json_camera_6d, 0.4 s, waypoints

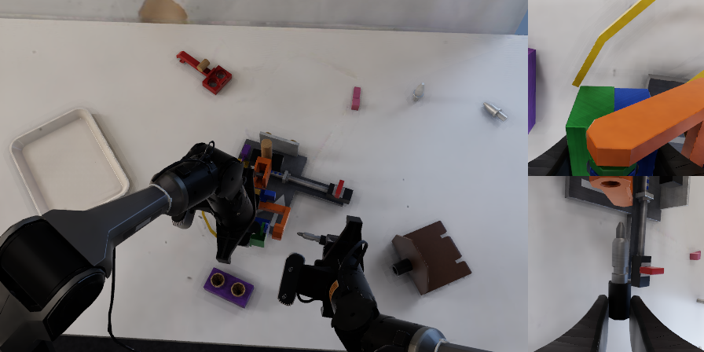R 110 114 784, -4 -34 94, 20 -92 -33, 14. L -34 95 849, 17 47 86, 24 -87 43, 40. Camera 873, -2 -43 -90
{"right": {"position": [0.110, 0.114, 0.784], "rotation": [-0.980, -0.170, -0.106, 0.196, -0.924, -0.328], "gripper": 0.014}, "left": {"position": [-0.034, 0.095, 0.849], "rotation": [-0.955, -0.136, 0.263, 0.242, -0.870, 0.429], "gripper": 0.040}}

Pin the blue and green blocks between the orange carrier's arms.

{"right": {"position": [0.096, 0.115, 0.791], "rotation": [-0.980, -0.161, -0.117, 0.191, -0.925, -0.328], "gripper": 0.000}, "left": {"position": [-0.034, 0.095, 0.849], "rotation": [-0.955, -0.136, 0.263, 0.242, -0.870, 0.429], "gripper": 0.000}}
